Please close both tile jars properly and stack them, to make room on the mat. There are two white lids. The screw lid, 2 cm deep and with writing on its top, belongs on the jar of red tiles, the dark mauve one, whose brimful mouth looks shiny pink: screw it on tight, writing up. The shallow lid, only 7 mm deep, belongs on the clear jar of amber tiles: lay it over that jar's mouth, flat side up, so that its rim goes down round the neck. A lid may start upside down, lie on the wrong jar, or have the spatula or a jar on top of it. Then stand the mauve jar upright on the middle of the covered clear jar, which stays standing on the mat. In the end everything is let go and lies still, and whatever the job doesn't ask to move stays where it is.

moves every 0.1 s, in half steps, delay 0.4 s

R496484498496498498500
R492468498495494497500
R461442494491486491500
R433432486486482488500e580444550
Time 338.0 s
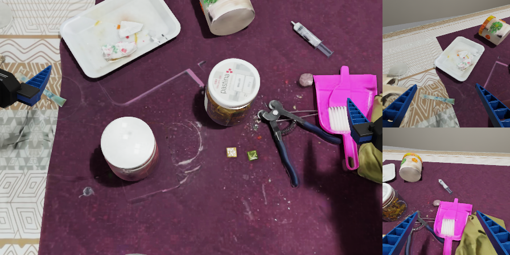C573 R582668318484557581598502518101e582656206 L429670334529559575594499465101e417661228

R400440485485476486500e581434561
R388464477480474481500
R376478475481474484500
R376486475482474482500e563380597
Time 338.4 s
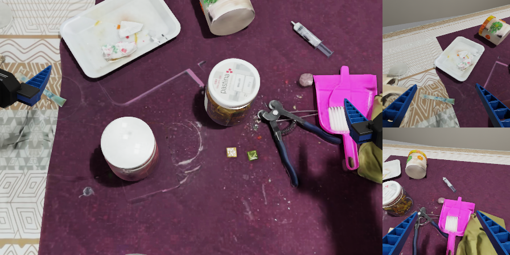C573 R574659316480564574597501525101e589651213 L429670334529559575594499465101e417661228

R377498474480474481500e538376611
R380500475483474480500
R379506477482474482500
R378510479481474484500e440410622
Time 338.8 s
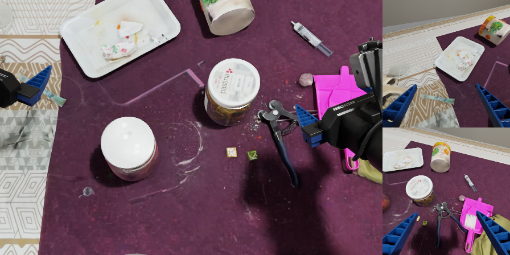C573 R549654310476576560591497541101e601634230 L429670334529559575594499465101e417661228

R379516482483474485500
R379520482483474485500
R378530479481476484500e384456587
R379532482481478484500e376466572
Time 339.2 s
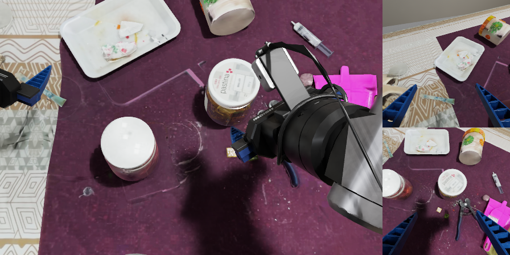C573 R524657304476587543582495556101e597615253 L429670334529559575594499465101e417661228

R387540483480478486500
R394548484482478487500
R420552491486484488500
R438550493487486491500e424486513
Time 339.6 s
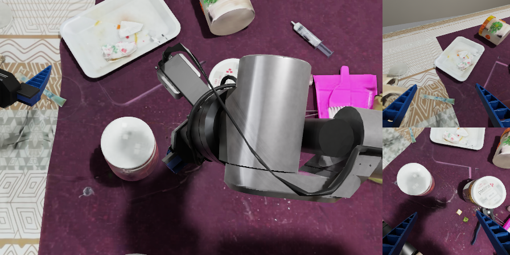C573 R500663300480594526571496570101e576607270 L429670334529559575594499465101e417661228

R467540499489492495500e455474509
R489526508496496494500
R497512505
R497504501
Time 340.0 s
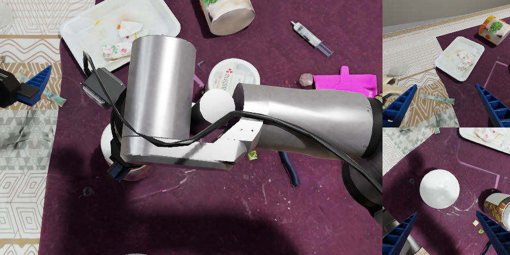C573 R482673297484598512560500580101e557607276 L429670334529559575594499465101e417661228

hold
hold
hold
R500510500
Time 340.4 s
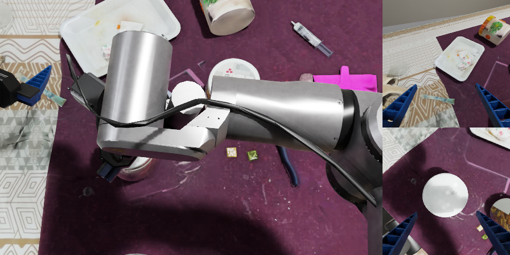C573 R480676298486599510559500581101e552605277 L429670334529559575594499465101e417661228

R499520497
R499542497
R496558498e496500500
R489544504e483488503
R485520517
R479508519
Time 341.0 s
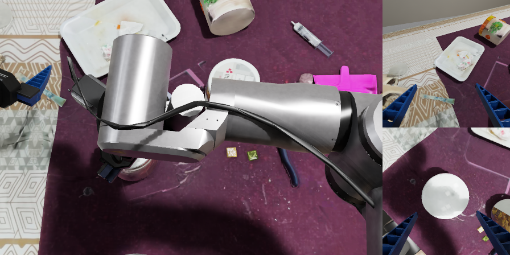C573 R480680298486598510559500581101e551605277 L429670334529559575594499465101e417661228

R480506512
R487502509e484482501
R491500504e490478502
R499498506503500499460
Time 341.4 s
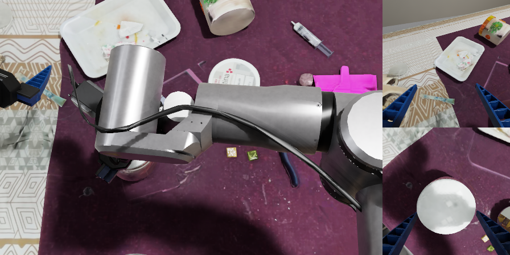C573 R476687300487599510559500581101e547604277 L429670334529559575594499465101e417661228

R499500502502500501460
R500500500500500500460
R502500501500500500460
R502500501500500500460
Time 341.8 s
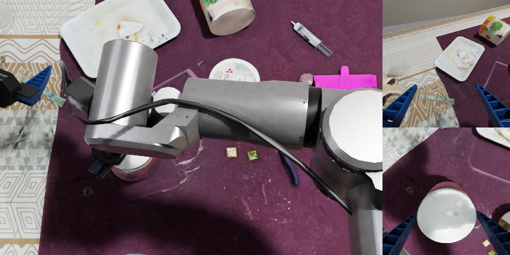C573 R475687301486599510559500581099e544603277 L429670334529559575594499465101e417661228

hold
hold
hold
hold
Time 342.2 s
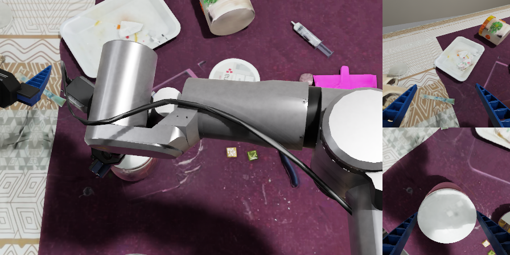C573 R475687301486598510559500581099e545602277 L429670334529559575594499465101e415660229

R500492500 L503484499499504502500
R500482500 L505470498496506504500
R514442498 L532442498493514510500e436462546
R526410497 L560424497489522512500e406432562
R566412498 L591436492489528517500
R600430492e604436490 L609454488487530516500
R625456492e619446477 L622474485485530517500e451402592
R630472492 L618484488487528518500e478402601
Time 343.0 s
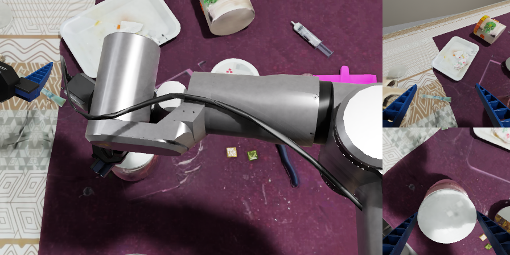C573 R478677300486599510559500581099e551598277 L436660332533565568590500457101e407653237

R633490484 L623496488487530518500
R633496484 L623502488487530516500
R633500484 L623510488487528516500e558434594
R632504484 L623514488487528516500e573438586
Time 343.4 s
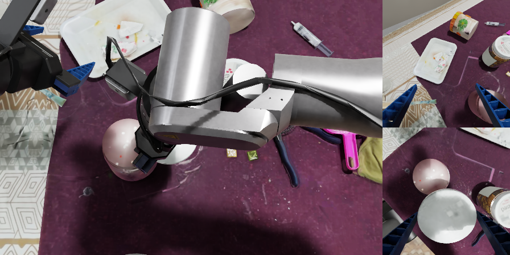C573 R501666299486598511559500581099e571588273 L459654330537576554580504440101e397636255

R632508484 L622522490487528516500
R632508484 L622528490486528515500
R629508484 L613540490486528515500e604468551
R626506485 L603546491486526515500e604468539
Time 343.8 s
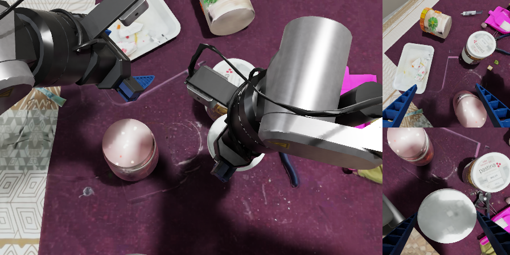C573 R528666296486598511558499581099e593586260 L484656327537585538565505425101e408623273

R607504487 L576548496489520512500
R590502490 L558546500491516509500
R559500494 L530536502493510505500
R538500497 L518524500496506504500e516474508
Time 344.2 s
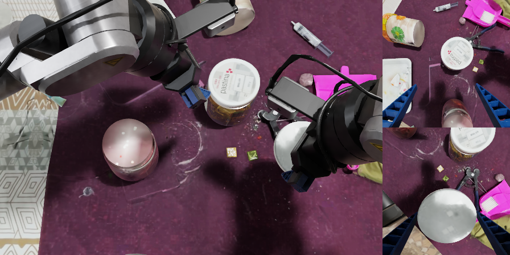C573 R554668293486598510557500582099e608584243 L507664325534592521549502413101e427617284

R516500499 L506512501e503472508
R507500499 L498502504
hold
hold
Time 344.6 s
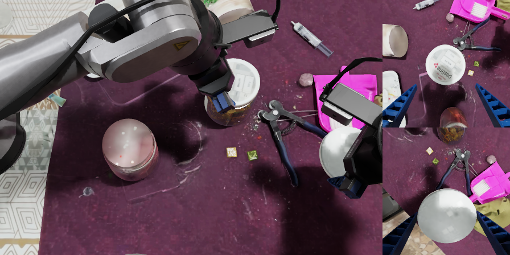C573 R567668291486598510558500581099e613582233 L516672325532594513541499409101e438616287

hold
L500504500498492499500
L502508501497484501500
L507518499493466505500
L513524497487452507500e536478505
L514526498487446507500e542472506
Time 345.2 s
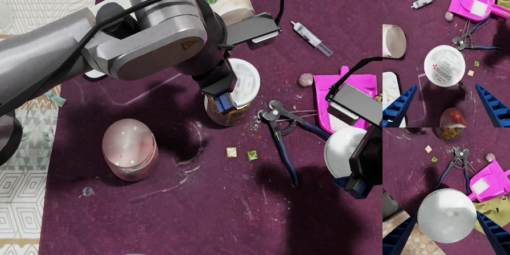C573 R568667291486598510559500581099e613581232 L516672325530594514543499410101e440613287

L510526503488440510500
L512538499492466507500
L511546501498492504500
L510534512e521494497
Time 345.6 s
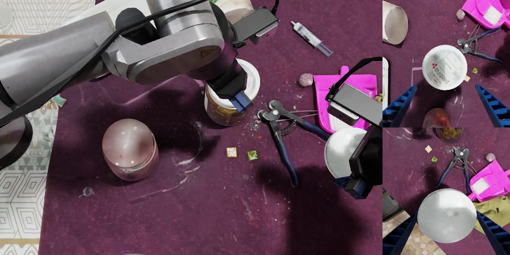C573 R568668291486598510559500581099e613581232 L517677326522596515571495429101e445612288

L514516516e527482500
L513502522
L512504515
L509504509
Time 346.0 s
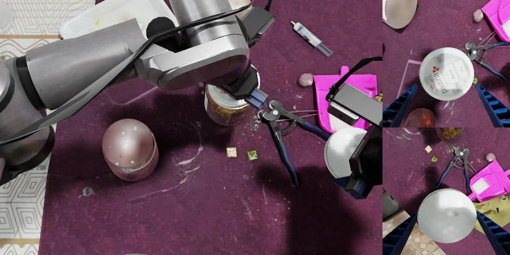C573 R568668291486598510559500581099e613581232 L520685326517598514581494441101e452611287

L505502507
L503500504500500500460e504486502
L502498501500500500460e501486503
L499498502502500501460
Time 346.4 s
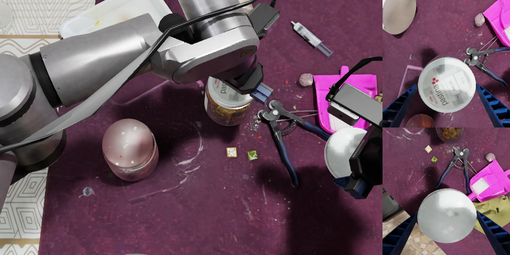C573 R568668291486598510559500581099e613581232 L522685330516598515581495441101e456609287

L499500502500500500460
L499500502500500500460
hold
hold
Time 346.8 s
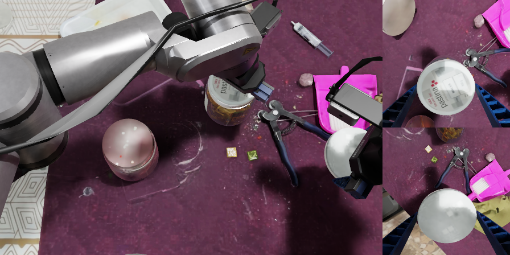C573 R568668291486598510559500581099e613581232 L523685330517598515581495442098e457608287

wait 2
L499490502
L498482504
R496484504 L488446496500502500490
R492466507 L475416487500506500490
R457458541 L446414470504514500490
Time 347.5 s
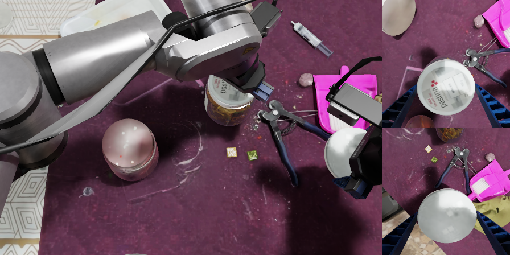C573 R568668291486598510559500581099e613581232 L523685330517598515581495441098e456607287

R427460569 L419428452504520500490e385438509
R404482584 L397452441503522504490e374442497
R399504588 L391464441504522504490
R401528585 L390480433503522504490
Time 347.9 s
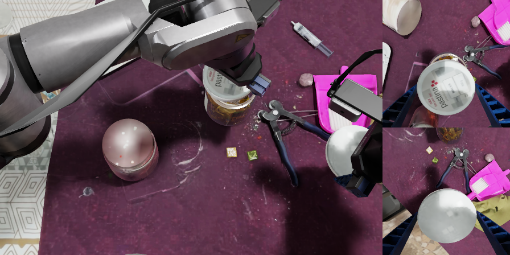C573 R566663293487599509560501580099e610581237 L517671327517597515578496438098e447600288

R407540578 L388488434502520501490
R426544561 L388498432502520501490e385468449
R440542548 L390504433503520504490e391466436
R465534529 L392516434503520504490
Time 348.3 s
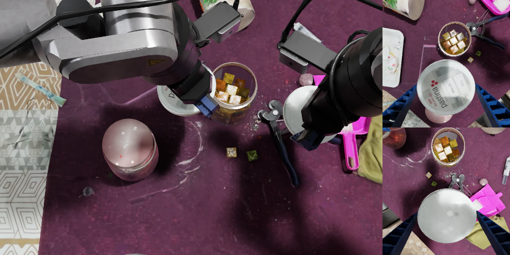C573 R546663311486598510560500580099e599585255 L495663315517597515567500426098e422591285

R477526515 L397526437501520503490
R492512507 L421542451501516503490
R496504503 L446552466501512503490
L475544478499508502490
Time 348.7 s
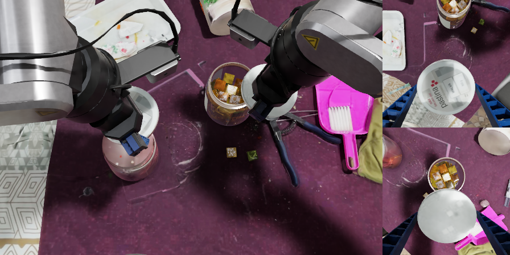C573 R534671321486598510559500581099e587591266 L473663301518597515554503416098e401586275

L494530490
Re497488501 L502514496
Re497488501 L500506496
hold
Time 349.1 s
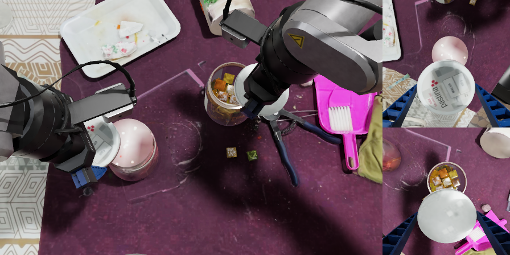C573 R533673322486598510559500580099e585592268 L461672295518597515546505412098e390586265

hold
hold
R494504504503500504490
R489510508504500504490
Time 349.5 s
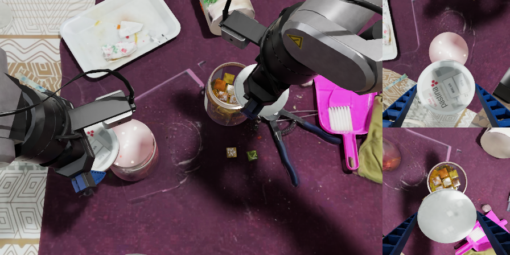C573 R533673322486599510559500581099e585591268 L461673294518597515546505411098e390587265

R478524516509500509490
R466536523514500516490
R465540520512498515490
R469538518511500514490
R476530512506500510490
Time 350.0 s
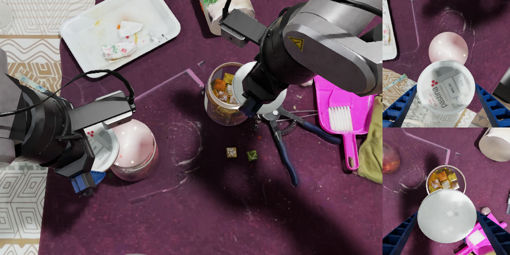C573 R531675325482597515559499580099e585593268 L461673294518597514546505411098e390587265

R487526504
R487514507
R488506505
R490502506
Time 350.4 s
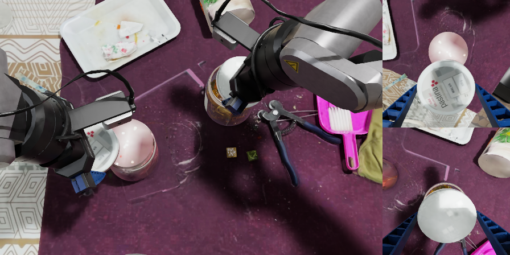C573 R525682329473594522560498580099e586597267 L461673294518597514546504411098e390587265

R489502508499500497490
R493506505492500489490
R493510501487500482490
R493510501486498479490
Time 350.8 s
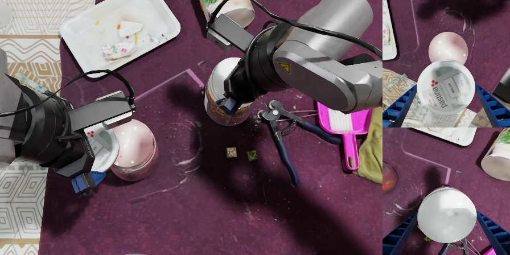C573 R523684330472593522559499580099e583599269 L461673294518597514546504411098e390587265

R495510502486498479490
R495510502490500484490
R496508503494500490490
R497506501
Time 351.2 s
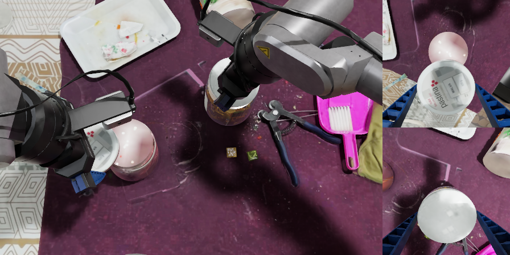C573 R522685330483597514559498581099e575599273 L461673294518597514546504411098e390587265

R498506499
R499506497
R499506497499500497490
R499506497
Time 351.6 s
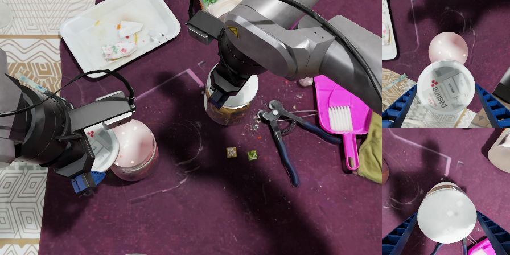C573 R522687331491599509559498581099e567600275 L461673294518597514546504411098e390587265

R499504497
R499504497
R499504497
R499506497
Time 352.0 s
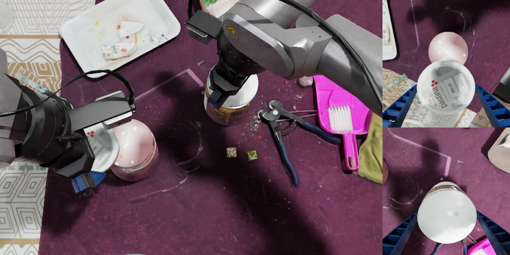C573 R522687331492599509559498581099e566600276 L461673294518597514546504411098e390587265

R499506497
R499504497
R499504497
R499504497
R499504497
R499504497
R499504497
R499504497
R499504497500500500514
R499506497
R499506497
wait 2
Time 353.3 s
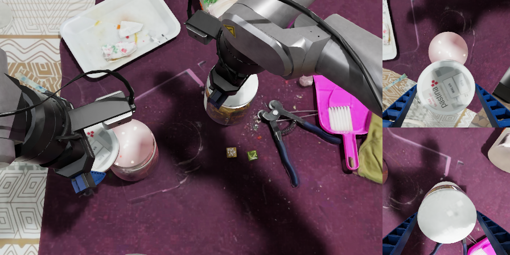C573 R522687331492599509559498581099e566600276 L461673294518597514546504411098e390587265

hold
R504500496
R511500492
R524492483
R534484477
R532458480
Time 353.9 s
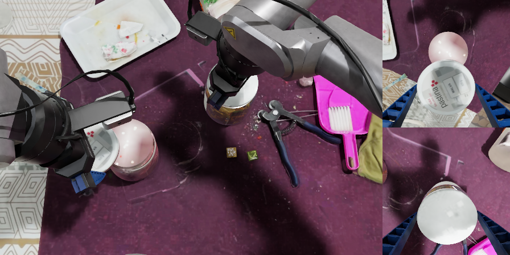C573 R522687330492599509559498581100e567599275 L461673294518597514546504411098e390587265

R526438484
R513444493
R509464496
R502482496
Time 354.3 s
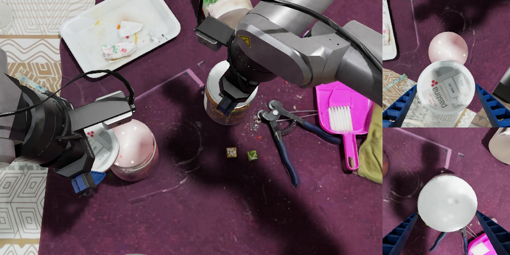C573 R529682326492599508559498581100e574596273 L461673294518597514546504411098e390587265

R500490500
R498496499
hold
hold
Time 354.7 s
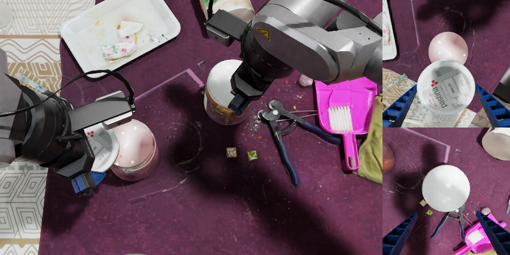C573 R530676325492599509559498581100e577592272 L461673294518597514546504411098e390587265

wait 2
R498482499505500507500 L499504497489504499490
R495466497509500513500 L497506492480506499490
R474456471520500528500 L496504498487502500490
R451454442528498541500
R439490417533496546500
R431528409534498548500
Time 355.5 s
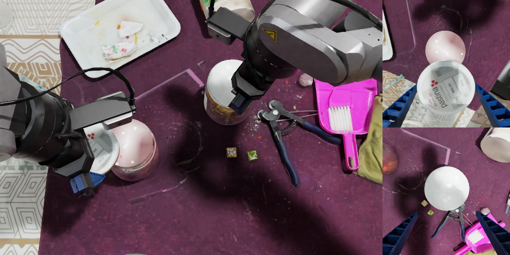C573 R530672324487599512559498581100e583591268 L461674293519598507543498410098e390588266

R428560399531496549500
R432574400531496549500
R423584405533496555500e534698380
R410594399537496564500e505744326
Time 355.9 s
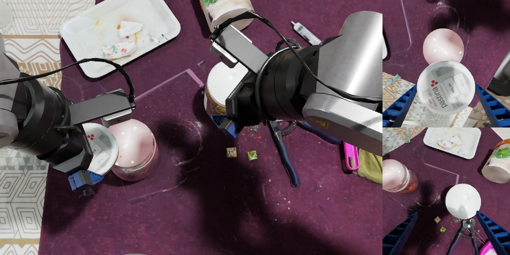C573 R516668313457583536560497580100e599594256 L461674293519598505543496410098e391588266

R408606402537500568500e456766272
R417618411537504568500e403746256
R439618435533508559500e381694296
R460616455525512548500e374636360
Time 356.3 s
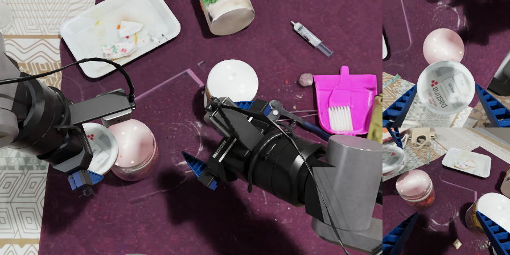C573 R503678301434558549557496582100e604617239 L461674293519598505543496410098e391588266

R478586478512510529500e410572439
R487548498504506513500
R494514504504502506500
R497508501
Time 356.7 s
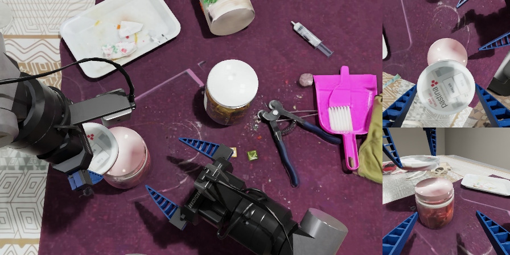C573 R489695290419516556557498582100e593648215 L461674293519598505543496410098e391588267

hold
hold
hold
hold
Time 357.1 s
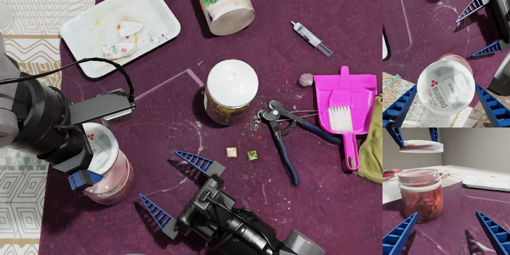C573 R488701290420510559559500581100e583656209 L461674293519598505543496410098e391588267

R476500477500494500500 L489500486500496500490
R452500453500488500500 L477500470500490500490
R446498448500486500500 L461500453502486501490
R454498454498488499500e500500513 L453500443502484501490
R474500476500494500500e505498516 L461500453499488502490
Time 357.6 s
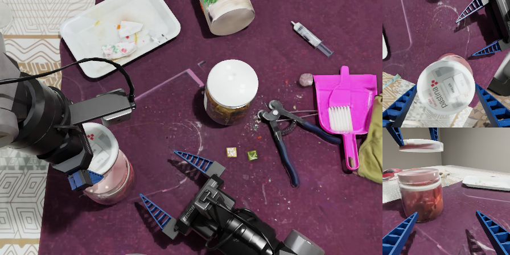C573 R487701289419510558558500581100e582656209 L460674292519598505544496410098e389587264

R490500488 L475500469499492502490
L491500487
L496502496
hold
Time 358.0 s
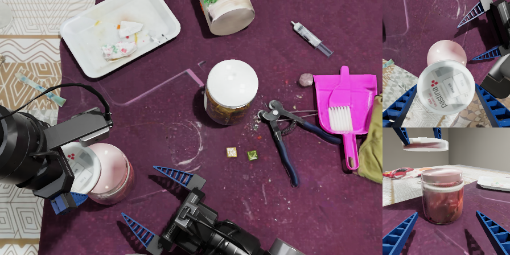C573 R478700281415510552552499585100e582657210 L452674282518598507553496415098e384584257

hold
hold
hold
hold
